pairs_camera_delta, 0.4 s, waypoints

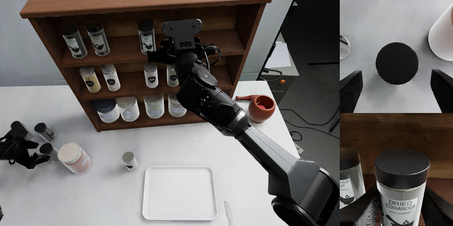R 17 -195 537, -15 -69 71, 99 -13 8, 43. L -481 144 751, 35 20 92, 76 52 -40, 74. Camera 778, -2 -58 -81

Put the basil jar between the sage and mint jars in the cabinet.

R: position x=-9 y=-28 z=+28 rotation rx=-0.2 ry=-0.3 rz=-1.0 grip=-43 | L: position x=+11 y=+3 z=+27 rotation rx=+0.5 ry=-0.1 rz=+0.7 grip=-13
